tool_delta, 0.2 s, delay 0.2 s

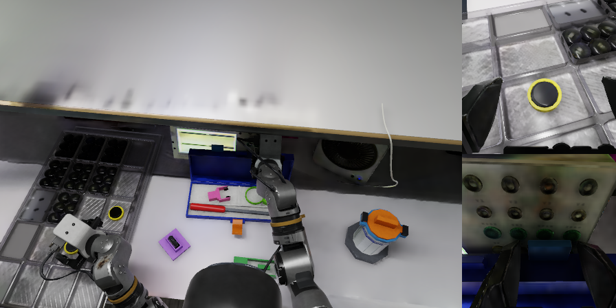R 99 690 497, 5 51 86, 100 0 -6, 46. L -372 746 277, -81 49 32, 37 1 93, 81. Camera 820, 1 82 58, 100 -1 0

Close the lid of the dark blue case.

R500500501500500500499 L521498482500502499501
